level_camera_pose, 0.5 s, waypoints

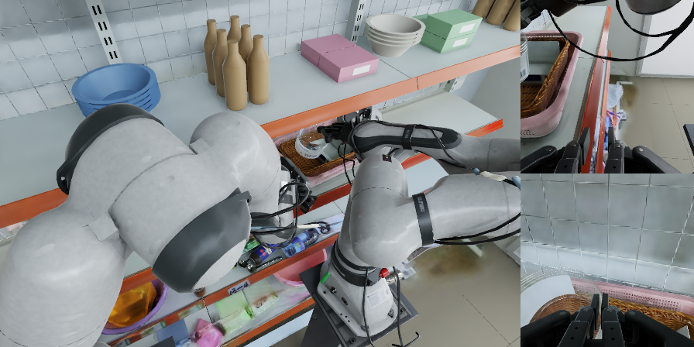R 224 678 869, -60 41 68, 74 -2 67, 7. L 159 730 597, 72 57 41, 49 0 -87, 25. Camera 839, 0 72 69, 100 0 0
R556670467440541568574498567007 L540683399572557541549500413025

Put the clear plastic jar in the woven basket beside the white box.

R554685471444561556571501570000 L540683399572557541549500413024
